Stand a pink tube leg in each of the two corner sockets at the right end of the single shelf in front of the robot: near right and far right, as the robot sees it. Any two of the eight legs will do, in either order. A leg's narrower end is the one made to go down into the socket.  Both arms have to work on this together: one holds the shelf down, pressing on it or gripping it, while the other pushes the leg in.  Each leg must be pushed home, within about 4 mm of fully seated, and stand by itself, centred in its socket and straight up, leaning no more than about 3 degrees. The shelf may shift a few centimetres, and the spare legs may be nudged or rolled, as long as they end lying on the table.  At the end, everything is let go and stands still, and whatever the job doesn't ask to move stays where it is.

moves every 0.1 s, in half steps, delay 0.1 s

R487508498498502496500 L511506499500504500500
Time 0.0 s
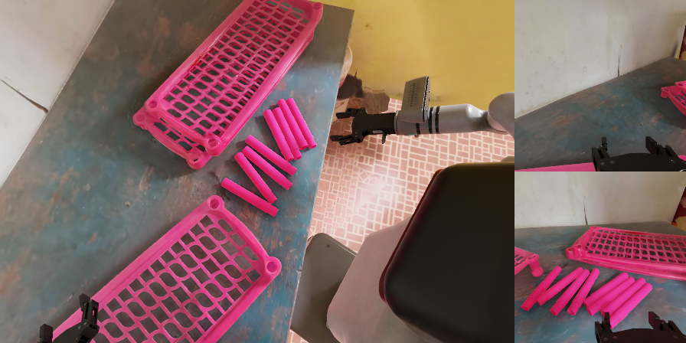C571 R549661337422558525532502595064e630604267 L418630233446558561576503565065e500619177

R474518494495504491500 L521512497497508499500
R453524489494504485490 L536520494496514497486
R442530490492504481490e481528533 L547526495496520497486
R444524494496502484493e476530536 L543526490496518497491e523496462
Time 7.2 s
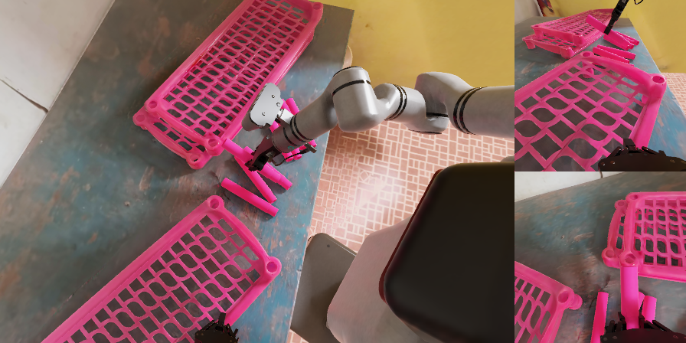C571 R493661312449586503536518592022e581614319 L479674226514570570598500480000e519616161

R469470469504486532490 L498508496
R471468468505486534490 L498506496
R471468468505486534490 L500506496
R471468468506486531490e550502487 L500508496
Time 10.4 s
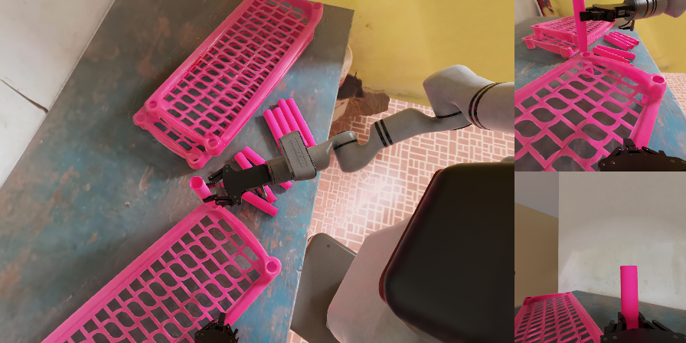C571 R470643287405500469469500595022e591613322 L479674226514570570598500480000e519616161

R512506498 L498508496
R504508500 L500506496
R501508502 L500506496
R500508500 L500508496
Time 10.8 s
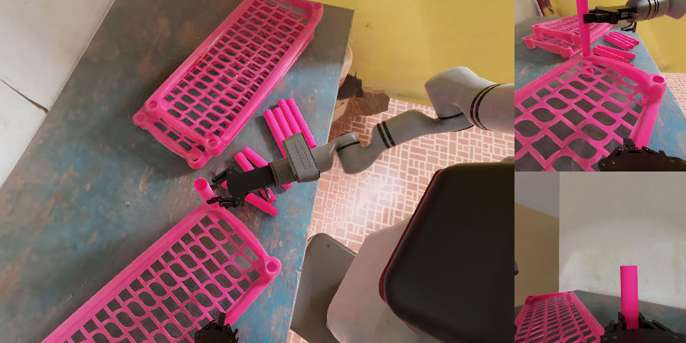C571 R471644287405500469469500595022e591613322 L479674226514570570598500480000e519616161

R500506500 L500508496
R500508500 L500506496
R500508500 L500506496
R499508498 L500508496
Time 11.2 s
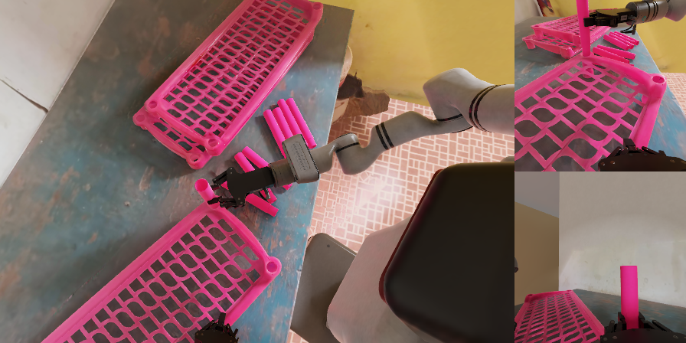C571 R471646287405500469469500595022e591613321 L479674226514570570598500480000e519616161

R499512498 L498508496
R501516497 L498506496
R501518497 L500506496
R499518498 L500508496
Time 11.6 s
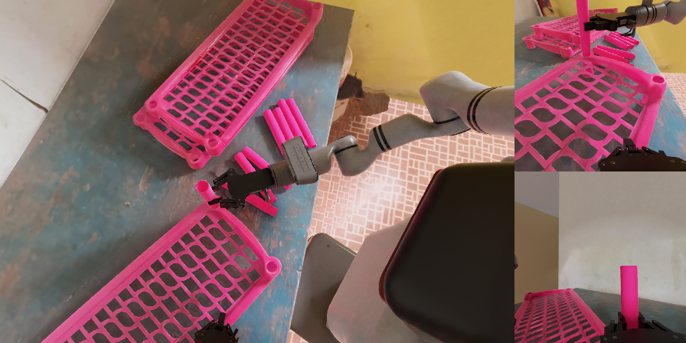C571 R471649287405500469469500595022e589614320 L479674226514570570598500480000e519616161

R499510498 L500508496
R501508497 L500506496
R501510497 L500506496
R499512498 L500508496
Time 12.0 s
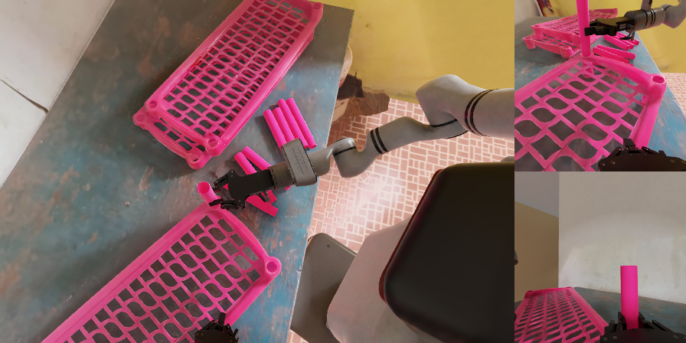C571 R471651287405500469469500595022e588615319 L479674226514570570598500480000e519616161

R499508498 L500508496
R501512497 L500506496
R501516497 L500506496
R501518497 L500508496
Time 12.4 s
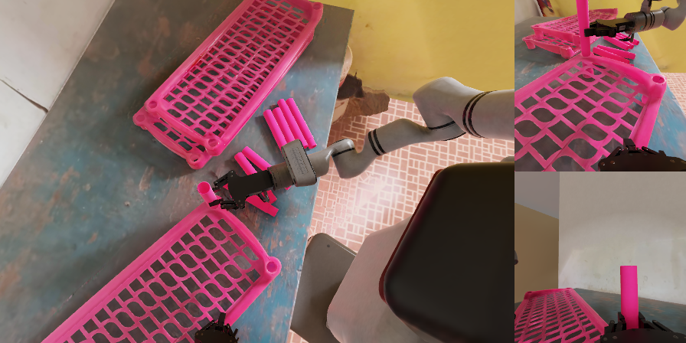C571 R471651287405499469469500595023e587616318 L479674226514570570598500480000e519616161

R501518497 L500508496
R503518496 L500506496
R503518496 L500506496
R504518498 L500508496
